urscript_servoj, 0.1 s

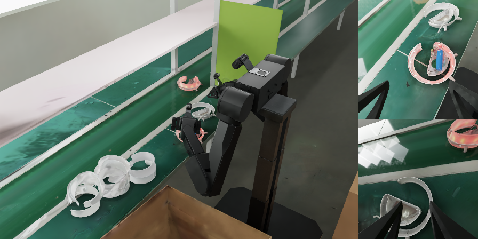R joints 2 15 -13 -111 -31 2 61, 415 -296 110, 79 16 -60, 2 -97 -23, 43. L joints 3 -22 -17 121 29 -29 -65, 333 83 130, 49 -57 -65, -82 -55 -14, 99. Camera -551 1337 1223, 49 -66 -56, -81 -59 0
servoj([0.0380, 0.2563, -0.2284, -1.9384, -0.5448, 0.0424, 1.0572]) # right
rq_move(145) # right
servoj([0.0463, -0.3867, -0.3017, 2.1140, 0.5041, -0.5060, -1.1399]) # left
rq_move(2) # left

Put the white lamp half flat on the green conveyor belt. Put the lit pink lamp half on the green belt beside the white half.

servoj([0.0587, 0.2995, -0.2689, -1.8924, -0.6215, 0.0496, 1.1249]) # right
servoj([0.1041, -0.3902, -0.4135, 2.0197, 0.5972, -0.5907, -1.1832]) # left
